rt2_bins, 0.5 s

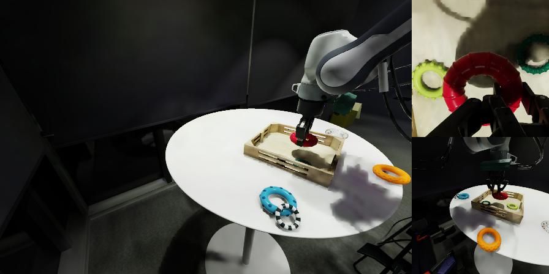R 575 -11 77, 1 -2 -100, -31 95 -2, 29. Camera 279 552 403, 77 -42 -48, -49 -87 -4

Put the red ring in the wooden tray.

0 133 132 114 128 128 131 254
